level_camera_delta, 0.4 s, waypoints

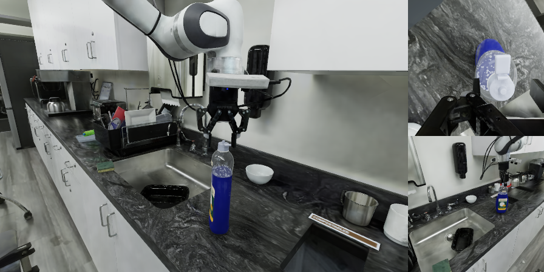R 53 175 520, 1 99 -12, -99 -1 -14, 63. Camera 437, 1 28 96, 100 -3 0

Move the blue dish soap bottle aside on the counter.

R502501500500500499461
